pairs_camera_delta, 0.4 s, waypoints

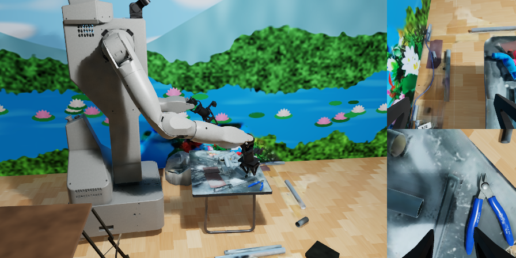R 316 240 1896, 20 85 49, 73 20 -65, 43. L 144 -56 2320, 75 51 41, 15 47 -87, 89. Base. Camera 936, 0 -94 -34

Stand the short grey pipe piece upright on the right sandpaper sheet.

R: position x=-15 y=-13 z=+20 rotation rx=-8.5 ry=-21.6 rz=-5.8 grip=+1 | base forward=+0 left=+0 turn_left=+0.0
